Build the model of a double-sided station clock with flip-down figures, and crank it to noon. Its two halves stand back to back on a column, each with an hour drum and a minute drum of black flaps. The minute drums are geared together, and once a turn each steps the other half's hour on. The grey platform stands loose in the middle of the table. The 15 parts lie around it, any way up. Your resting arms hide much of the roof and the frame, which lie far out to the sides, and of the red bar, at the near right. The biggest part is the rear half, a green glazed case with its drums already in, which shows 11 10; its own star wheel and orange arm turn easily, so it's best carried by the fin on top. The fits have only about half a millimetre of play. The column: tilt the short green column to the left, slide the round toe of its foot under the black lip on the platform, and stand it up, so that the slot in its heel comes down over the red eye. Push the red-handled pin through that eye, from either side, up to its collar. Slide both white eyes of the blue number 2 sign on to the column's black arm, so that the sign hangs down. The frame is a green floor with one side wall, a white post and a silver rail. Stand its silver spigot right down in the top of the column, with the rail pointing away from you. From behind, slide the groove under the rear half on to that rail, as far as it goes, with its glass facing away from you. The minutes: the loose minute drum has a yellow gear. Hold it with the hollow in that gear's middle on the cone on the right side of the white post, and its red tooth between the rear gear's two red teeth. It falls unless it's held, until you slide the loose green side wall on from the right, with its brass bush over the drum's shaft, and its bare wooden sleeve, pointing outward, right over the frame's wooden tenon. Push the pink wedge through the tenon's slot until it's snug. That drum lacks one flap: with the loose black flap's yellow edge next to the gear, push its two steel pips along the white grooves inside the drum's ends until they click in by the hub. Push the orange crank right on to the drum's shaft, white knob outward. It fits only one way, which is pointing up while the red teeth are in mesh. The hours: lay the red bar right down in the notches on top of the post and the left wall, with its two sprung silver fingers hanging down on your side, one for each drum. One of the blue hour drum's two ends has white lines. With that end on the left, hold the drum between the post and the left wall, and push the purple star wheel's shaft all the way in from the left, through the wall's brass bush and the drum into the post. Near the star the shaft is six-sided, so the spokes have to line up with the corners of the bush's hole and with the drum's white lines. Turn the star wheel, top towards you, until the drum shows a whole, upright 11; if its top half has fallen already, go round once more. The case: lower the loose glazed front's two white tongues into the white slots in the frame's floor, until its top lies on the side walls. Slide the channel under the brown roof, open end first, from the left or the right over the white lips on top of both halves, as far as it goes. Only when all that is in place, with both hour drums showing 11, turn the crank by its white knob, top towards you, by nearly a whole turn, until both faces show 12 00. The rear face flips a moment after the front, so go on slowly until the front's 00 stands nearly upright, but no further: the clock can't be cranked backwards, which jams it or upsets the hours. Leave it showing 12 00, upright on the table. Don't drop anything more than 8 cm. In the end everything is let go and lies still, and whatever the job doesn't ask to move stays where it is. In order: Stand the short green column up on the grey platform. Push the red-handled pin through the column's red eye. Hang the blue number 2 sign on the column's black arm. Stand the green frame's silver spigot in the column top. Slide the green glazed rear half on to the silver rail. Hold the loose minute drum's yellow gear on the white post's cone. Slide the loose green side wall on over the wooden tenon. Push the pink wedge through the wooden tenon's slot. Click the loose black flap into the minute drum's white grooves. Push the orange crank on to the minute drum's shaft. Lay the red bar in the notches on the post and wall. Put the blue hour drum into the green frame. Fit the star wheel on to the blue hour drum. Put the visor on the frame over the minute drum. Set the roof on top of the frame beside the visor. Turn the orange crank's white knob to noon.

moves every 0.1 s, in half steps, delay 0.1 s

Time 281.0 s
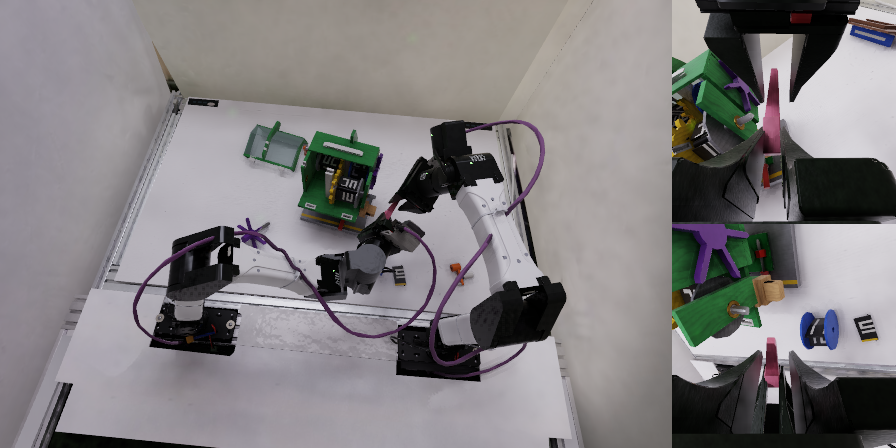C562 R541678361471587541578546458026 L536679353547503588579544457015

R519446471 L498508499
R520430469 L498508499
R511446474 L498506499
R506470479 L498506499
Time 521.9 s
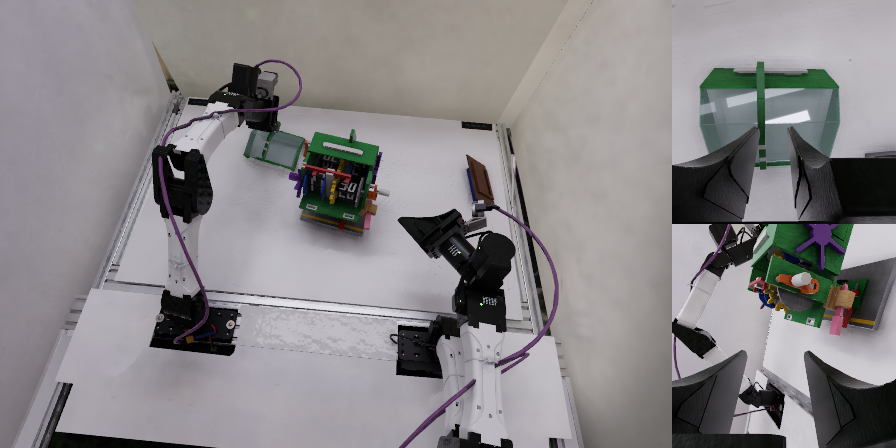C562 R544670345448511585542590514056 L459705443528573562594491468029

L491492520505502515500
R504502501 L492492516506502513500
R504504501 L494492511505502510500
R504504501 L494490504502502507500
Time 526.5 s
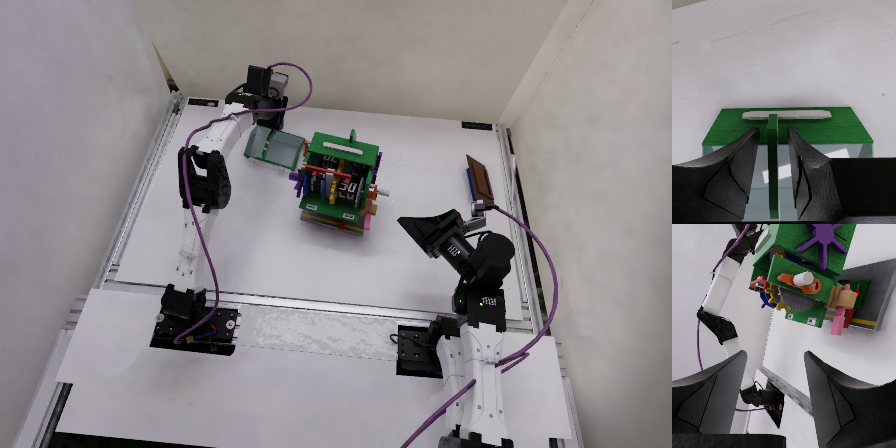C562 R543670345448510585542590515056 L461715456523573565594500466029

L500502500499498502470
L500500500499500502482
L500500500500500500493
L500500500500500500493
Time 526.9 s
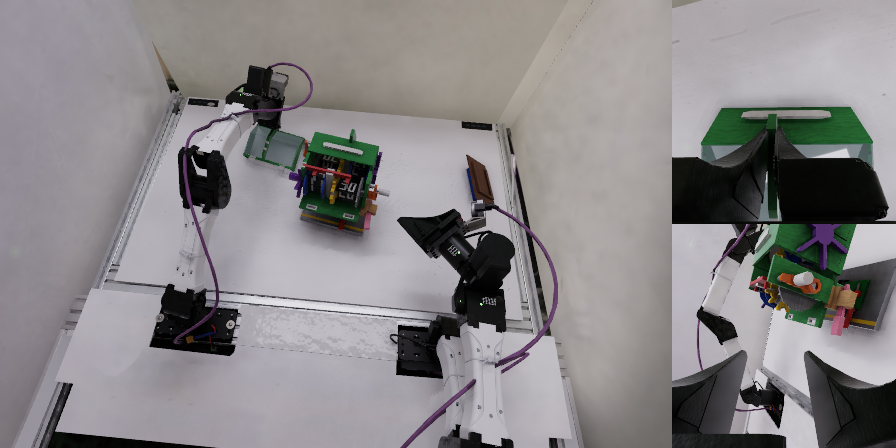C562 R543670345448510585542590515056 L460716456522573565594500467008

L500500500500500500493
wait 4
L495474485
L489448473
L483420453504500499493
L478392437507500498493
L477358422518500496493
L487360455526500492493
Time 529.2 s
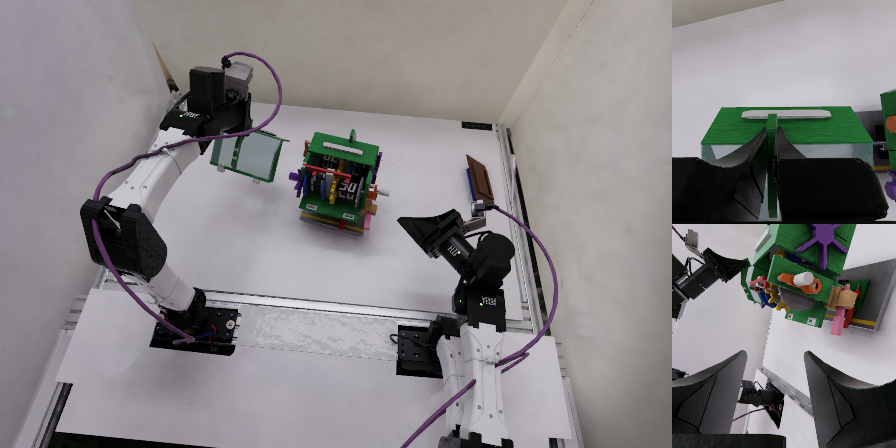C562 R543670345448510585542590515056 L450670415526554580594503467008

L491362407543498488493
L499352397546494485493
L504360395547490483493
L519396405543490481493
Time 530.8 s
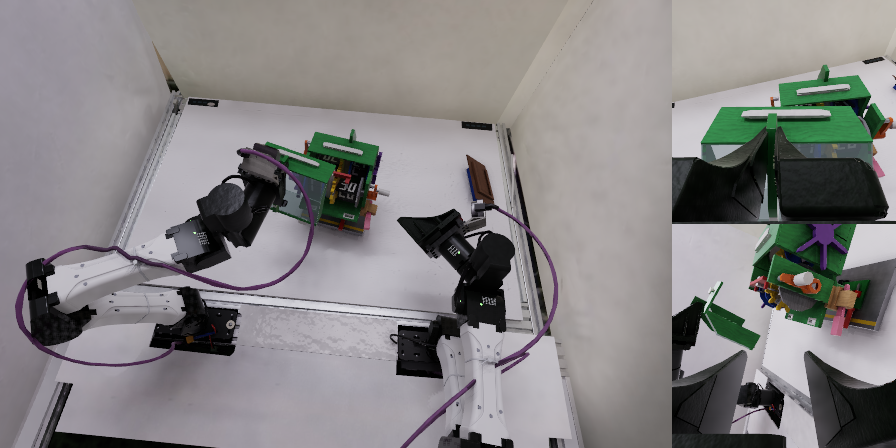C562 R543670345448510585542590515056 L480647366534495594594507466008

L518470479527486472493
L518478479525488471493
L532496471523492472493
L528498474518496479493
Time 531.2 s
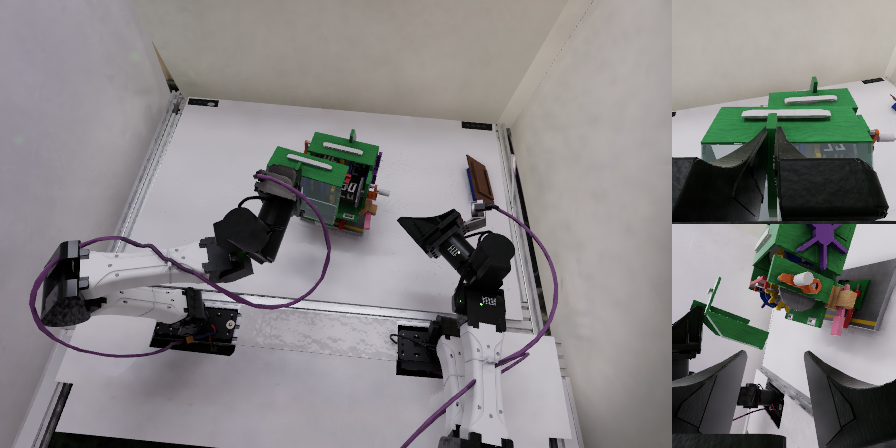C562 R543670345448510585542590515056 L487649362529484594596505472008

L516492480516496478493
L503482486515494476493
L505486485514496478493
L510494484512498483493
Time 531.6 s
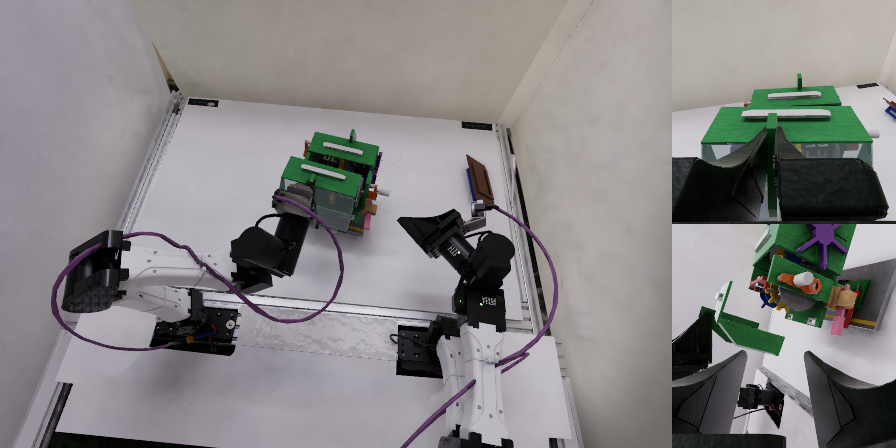C562 R543670345448510585542590515056 L493652358527478594596504473008

L505494487512500485493
L500490489510500484493
L497488490509500486493
L500490489509502488493
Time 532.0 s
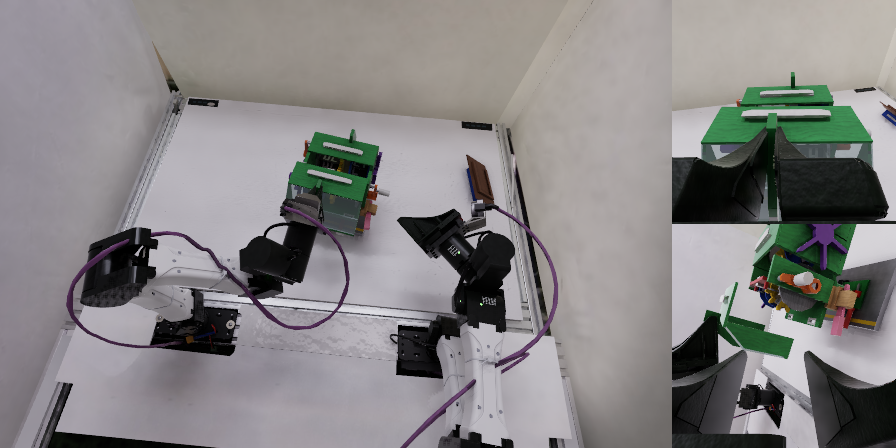C562 R543670345448510585542590515056 L496655357526475594597502474008

L503494491508502490493
L503494491510502491493
L501490492510502491493
L498486495507504492493
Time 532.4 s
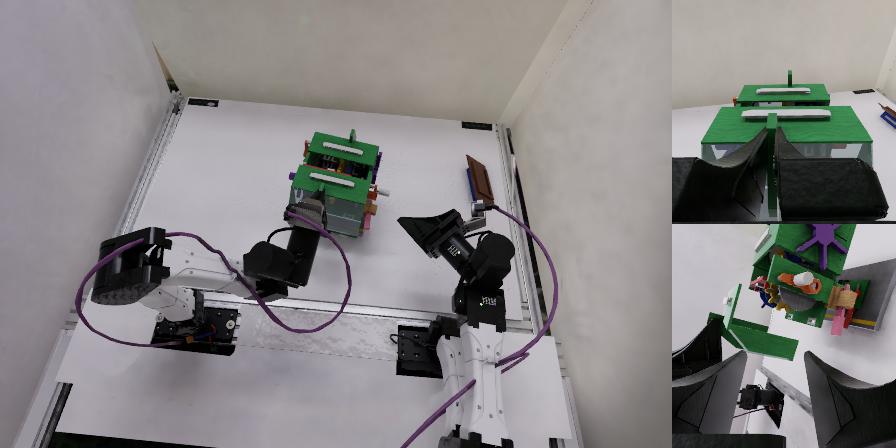C562 R543670345448510585542590515056 L498657356525474593597502475008

L493480495508504490493
L491478497508504490493
L491478497508504490493
L492480497507504492493
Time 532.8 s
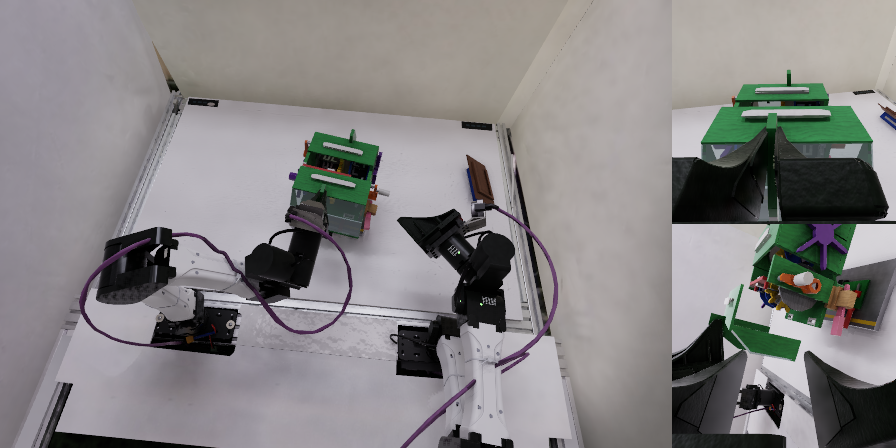C562 R543670345448510585542590515056 L498657356524473593597501475008

L495482496506504494493
L497486497506504496493
L499486497505504498493
L501488498
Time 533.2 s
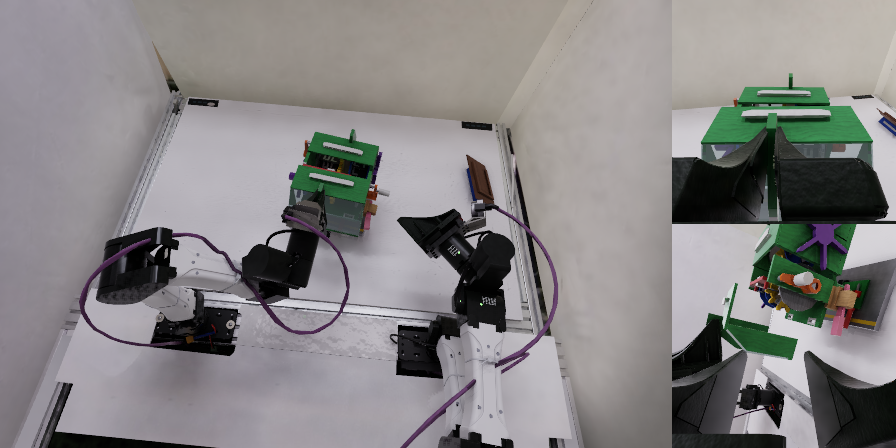C562 R543670345448510585542590515056 L497656355523472593597499475008

L503490499
L503492499
hold
hold
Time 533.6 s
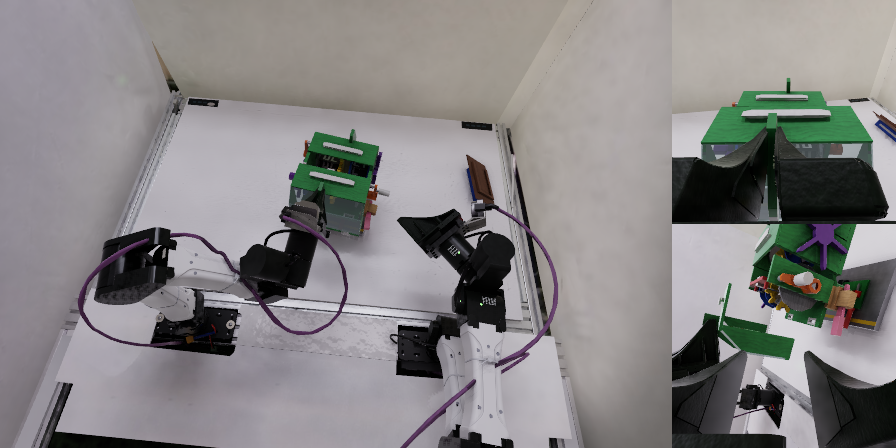C562 R543670345448510585542590515056 L497655355525470592596499474008

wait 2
L501506504
L503510510
L502510511
L503514514
L507520517497500503493
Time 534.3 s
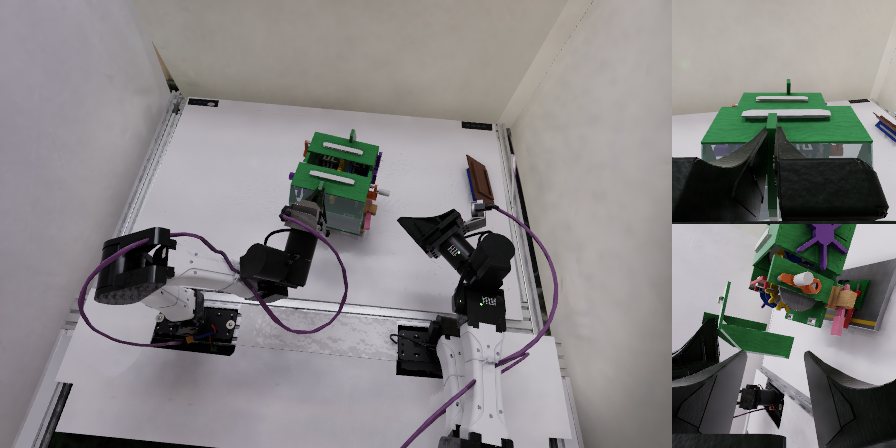C562 R543670345448510585542590515056 L497654356525469592596499474008

L508522513
L511526517
L512526515
L512526515
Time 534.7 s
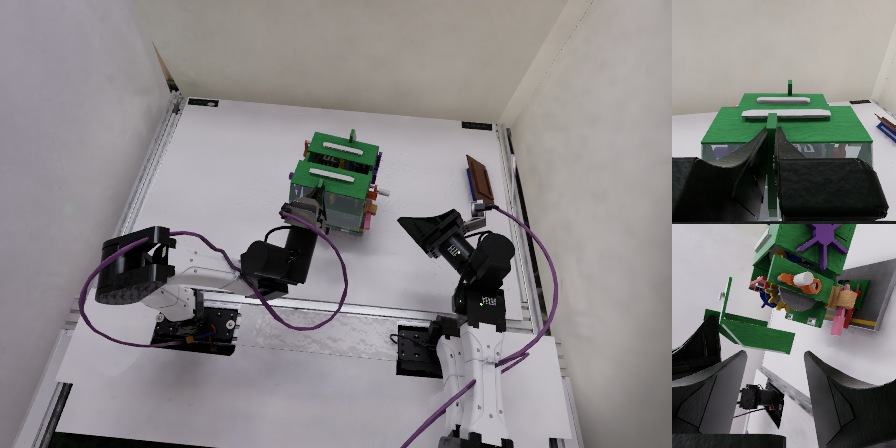C562 R543670345448510585542590515056 L497655357524469592597498474008

L512530515496500505493
L515534518496500505493
L515536516495500507493
L515538518495500507493
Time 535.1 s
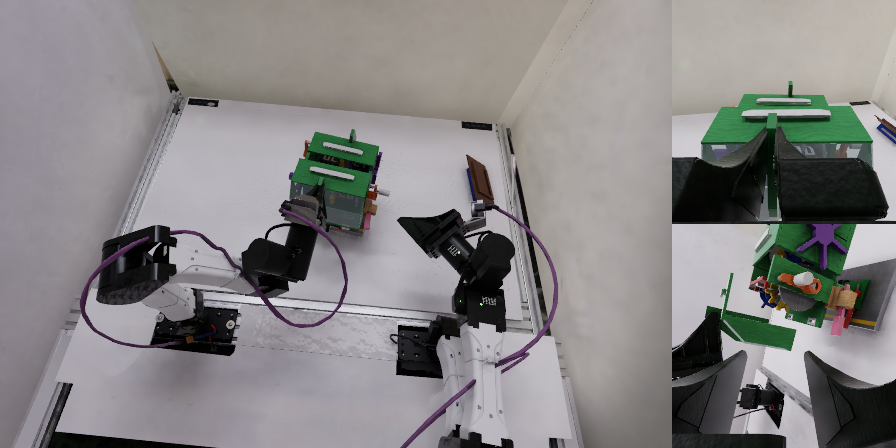C562 R543670345448510585542590515056 L497655359524469592596498474008

L515536518495500507493
L514532516496500505493
L513534517496500505493
L513534517494500504493
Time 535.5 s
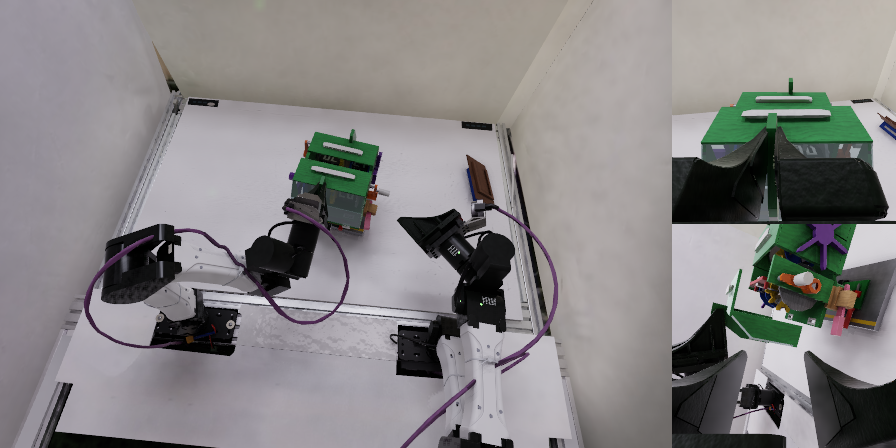C562 R543670345448510585542590515056 L498657361525470592596499474008

L511532517494500504493
L510530512494498504493
L509528510
L510526508
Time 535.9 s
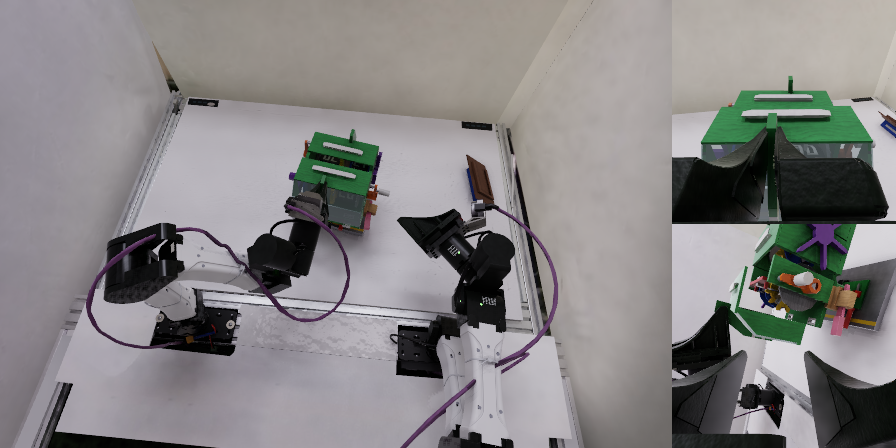C562 R543670345448510585542590515056 L499658362525470592596499474008

L508522507
L506520506
L506518506
L502510505
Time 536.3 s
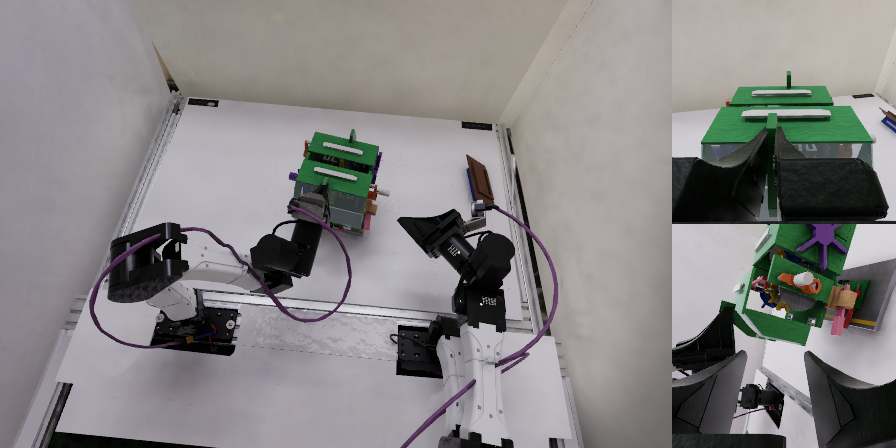C562 R543670345448510585542590515056 L500661362526472592596500473008

L499504504
L497498501
L497496501
L497496501
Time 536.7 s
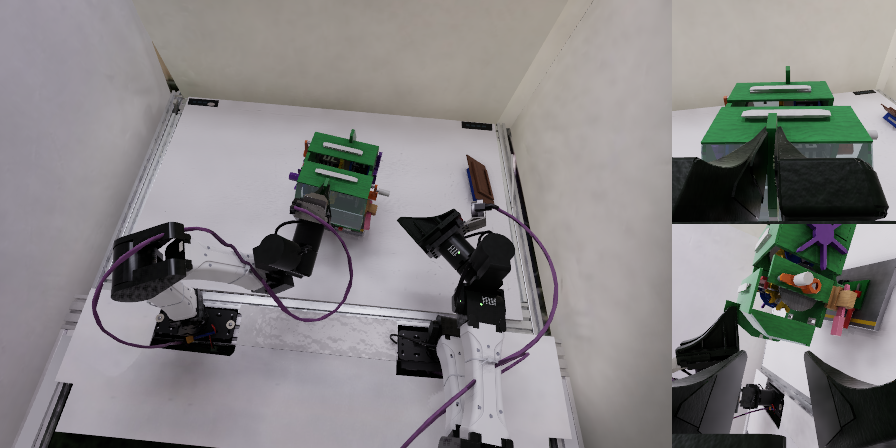C562 R543670345448510585542590515056 L500662363526473593596501474008

L497496501
L497496501
L497496501
L497496501
L497496501
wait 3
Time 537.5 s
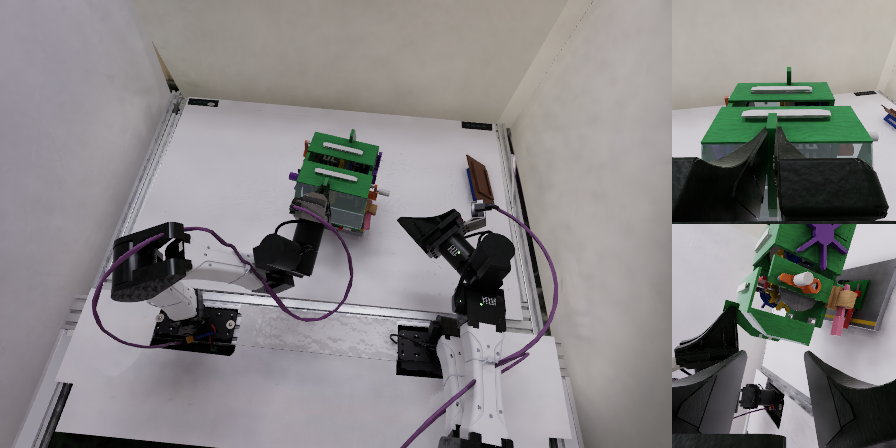C562 R543670345448510585542590515056 L500662363525473593597500474008

L501498504
L502498507503500499493
L502498511
L504500512
L505498510
L505496508503506497493
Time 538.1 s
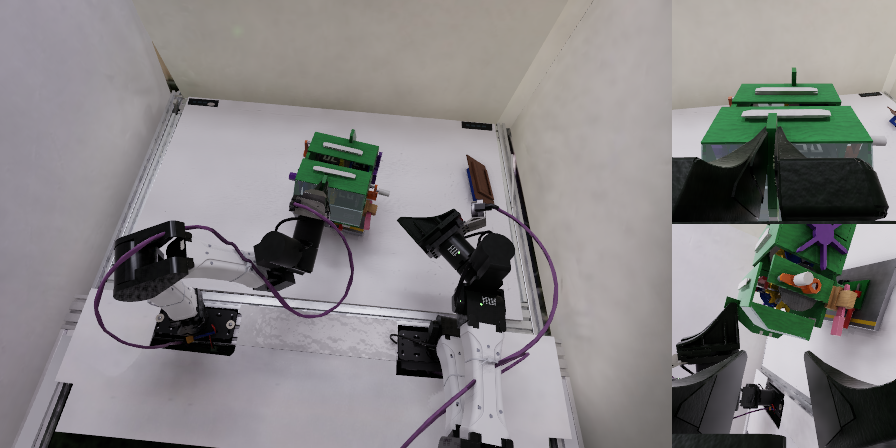C562 R543670345448510585542590515056 L499662365523473594597500477008

L509496505503506499493
L513496500503508499493
L513498498504508501493
L513498498504508501493
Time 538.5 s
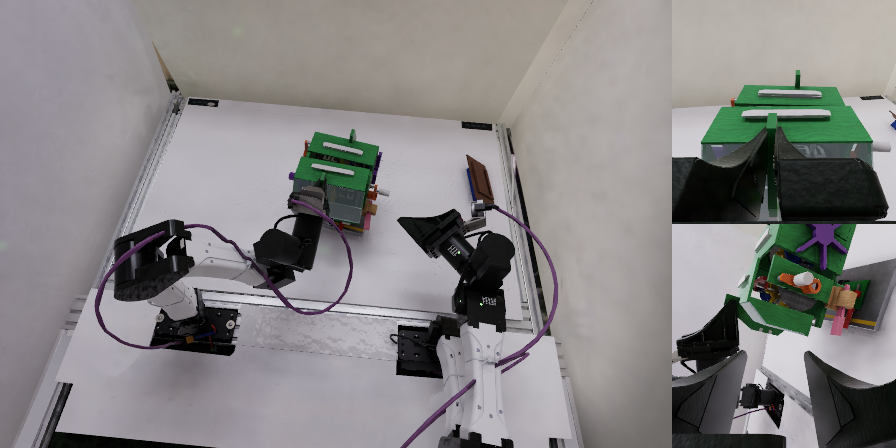C562 R543670345448510585542590515056 L498661366521473594597498477008

L514498497503508503493
L512498496503508503493
L512500496503506503493
L510500497
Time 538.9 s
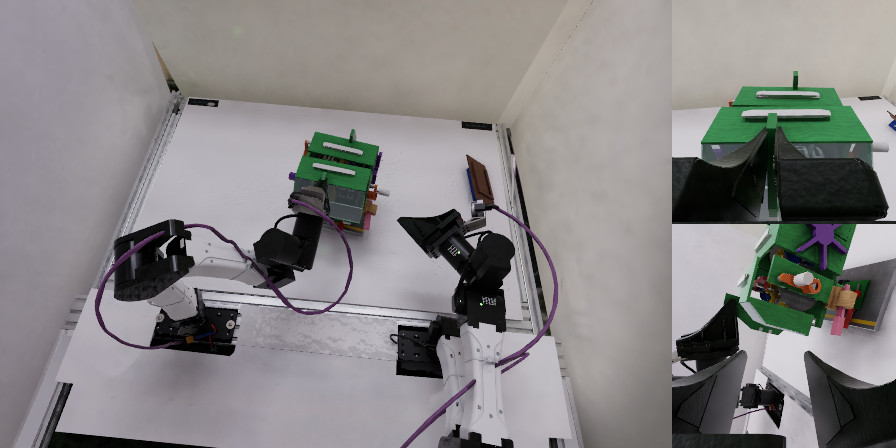C562 R543670345448510585542590515056 L499661366523472593597499476008

L505502498
hold
hold
hold
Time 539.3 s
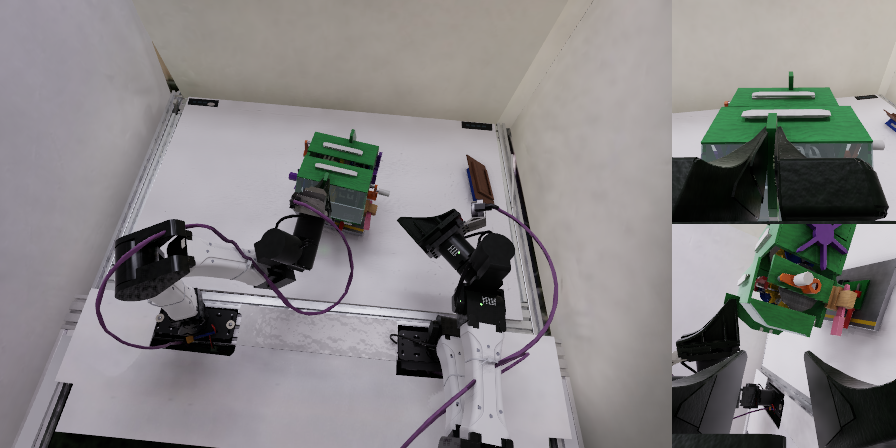C562 R543670345448510585542590515056 L500661366525471593597500474008

hold
L501500504
L501500509
L503498514498500499493
L504498518
L503498520
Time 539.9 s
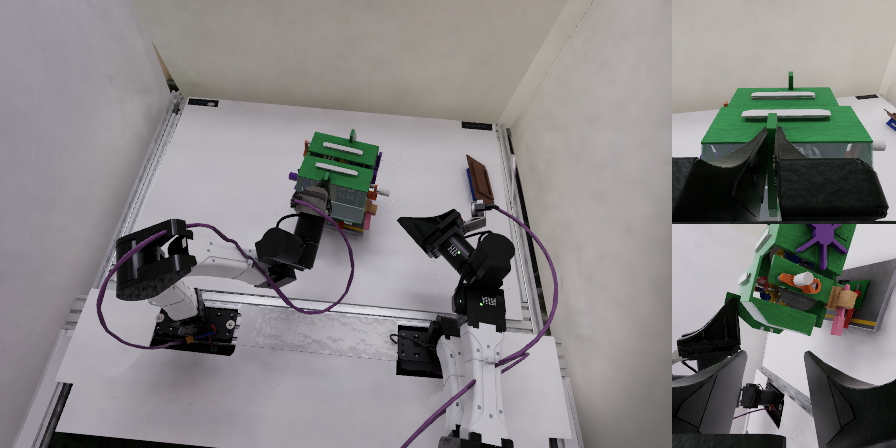C562 R543670345448510585542590515056 L500661367525472593597500474008

L503502520
L503504520
L505504521
L506502519
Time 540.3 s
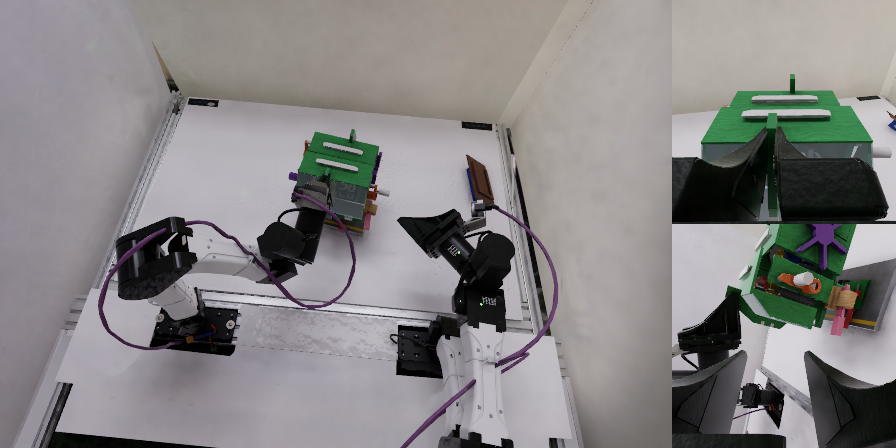C562 R543670345448510585542590515056 L501661370525472593597500474008

L504500518
L502500513
L501500509
L501500504
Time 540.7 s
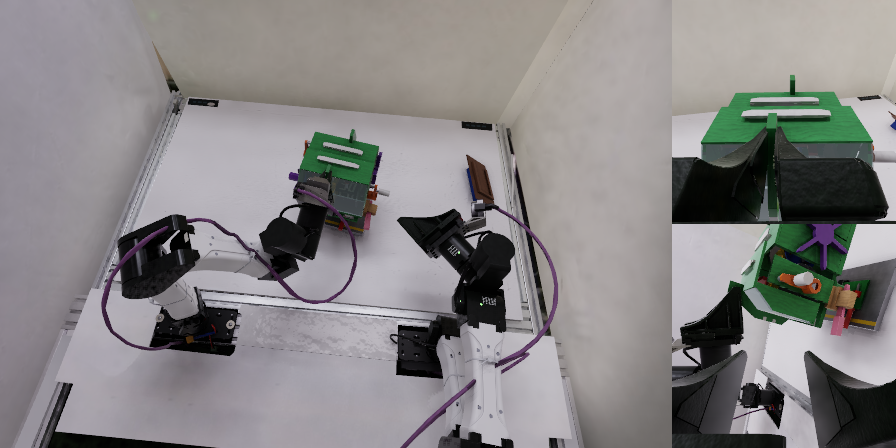C562 R543670345448510585542590515056 L501662372525472593597501474008

L501498504
L499498504
L499498504
L497498503
L497498503
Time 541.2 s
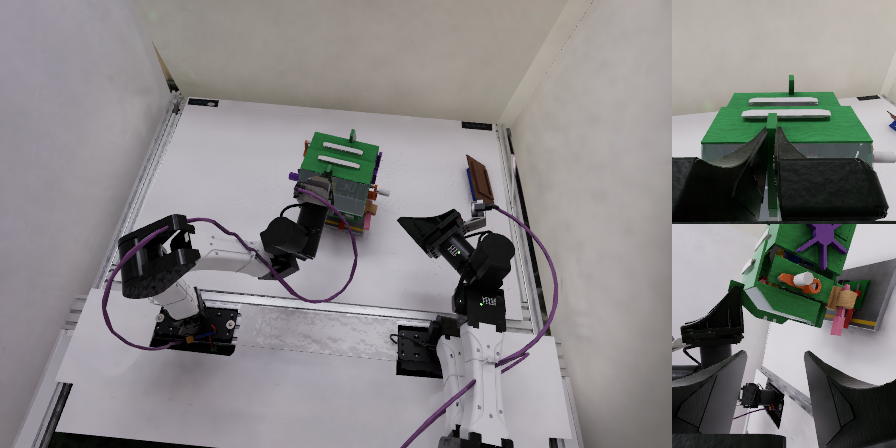C562 R543670345448510585542590515056 L502662372525472593596500474008

hold
hold
hold
hold
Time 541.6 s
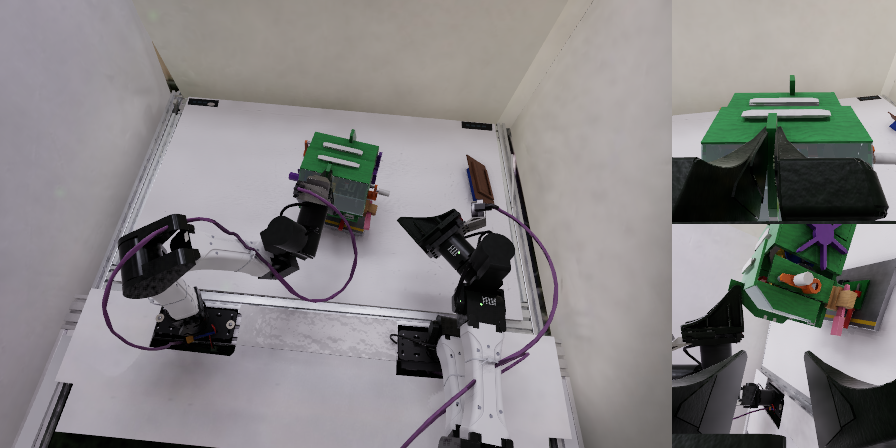C562 R543670345448510585542590515056 L501662373525472593597500474008

L497500501
L497500503
L495500507
L495502507
L497502501
L499504496
L501504492
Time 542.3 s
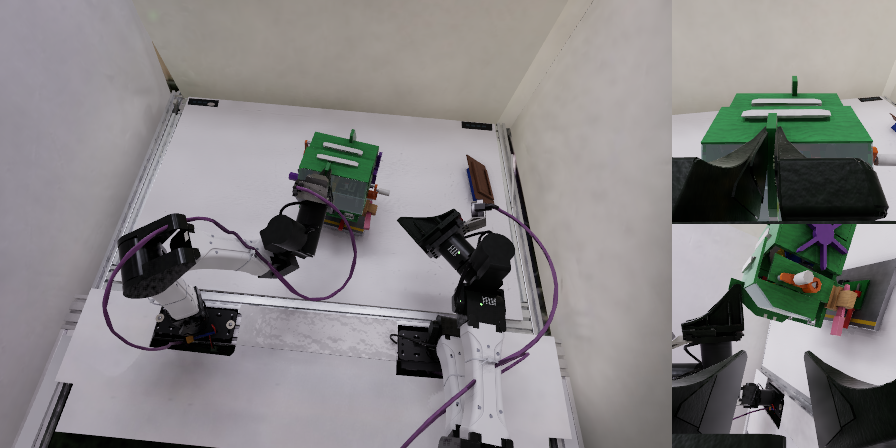C562 R543670345448510585542590515056 L501662373524472593597500474008

L502504490
L500504494
L499506496
L500506500
L499506502
L501506498
L501506496
L501508492
L502508490
L501508492
L500508494
L499510497
L500510500
L501512498
L501512496
L499514496
L500514494
L500512494
L500512494
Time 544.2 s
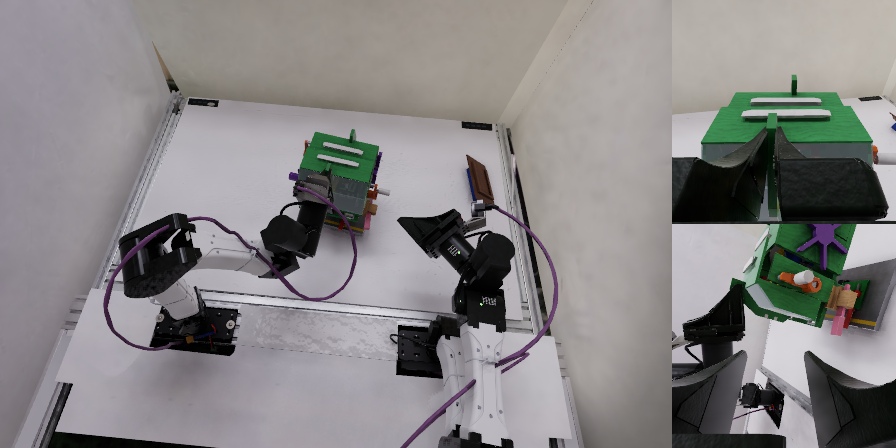C562 R543670345448510585542590515056 L501662374524472593597500474008

L498512493
L498512493
L498512493
L498510495
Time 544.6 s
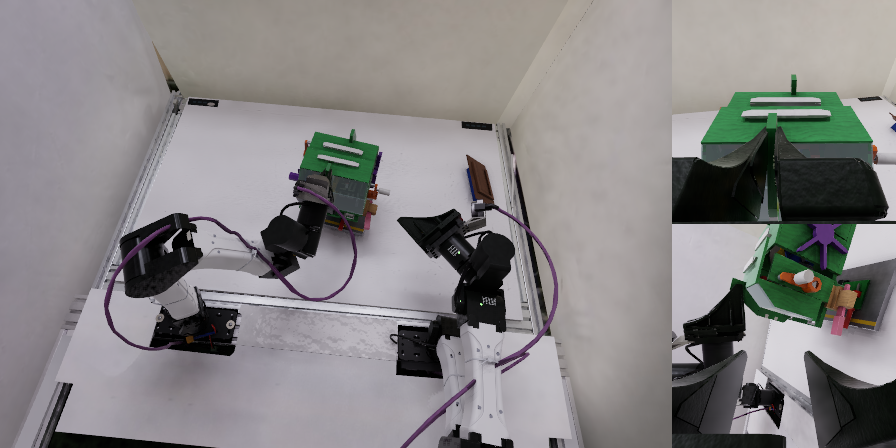C562 R543670345448510585542590515056 L501663373524472593597499474008

L499510496
L499506496
L499506496
L501506498
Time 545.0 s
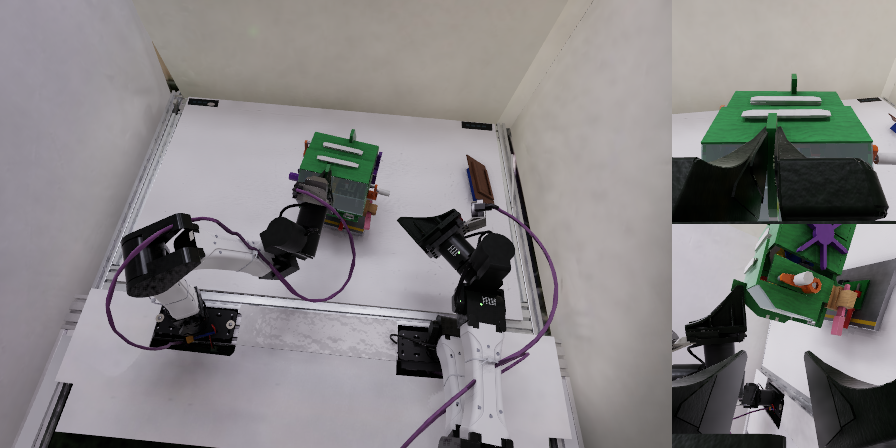C562 R543670345448510585542590515056 L501663373524471593597499474008

L500506500
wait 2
L500504500
L500508500
L499510502499500502493
L499512502
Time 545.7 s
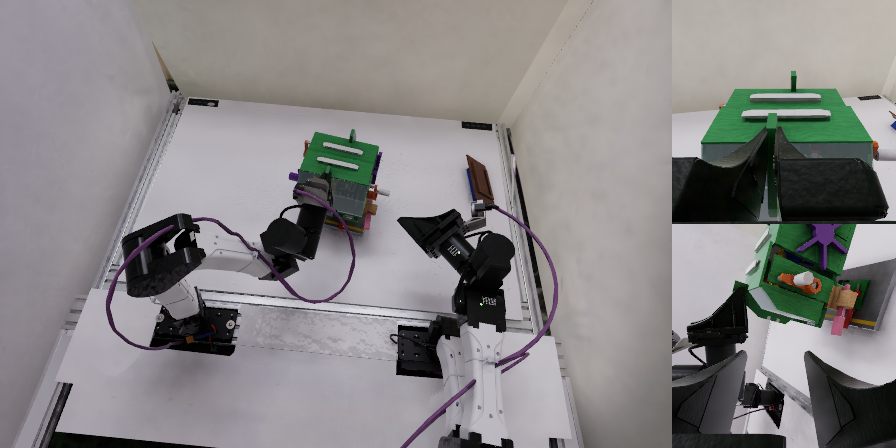C562 R543670345448510585542590515056 L501664373525472593597500474008

L499512502
L499516502
L499512502
L497506501
